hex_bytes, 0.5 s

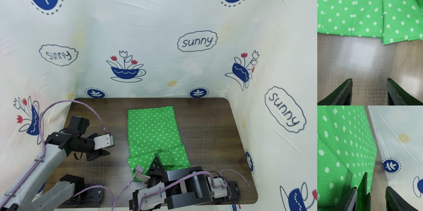R 4 804 218, 3 23 97, 28 -94 21, 31. L -219 755 258, 51 85 16, 28 2 -96, 38. Camera 880, 2 83 56, 100 -3 0

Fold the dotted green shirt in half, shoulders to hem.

81191863899489E810A71800800800800800800938
